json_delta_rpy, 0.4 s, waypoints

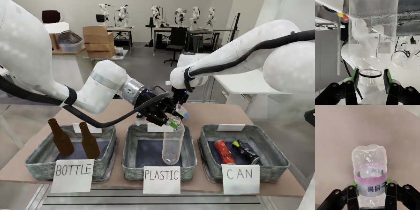R 617 -129 38, 6 6 -100, 50 -87 -2, 44. L 279 -73 229, -46 -83 -31, 88 -48 0, 50. Camera -101 14 560, 82 -3 -57, -1 -100 3

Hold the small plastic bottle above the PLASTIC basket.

{"right": {"position": {"x": -62.6, "y": 24.4, "z": 54.8}, "rotation": {"roll": 9.4, "pitch": 21.3, "yaw": -25.6}, "grip": 0.05}, "left": {"position": {"x": 12.8, "y": 18.5, "z": 17.7}, "rotation": {"roll": -0.6, "pitch": -2.8, "yaw": -0.4}, "grip": 0.68}}
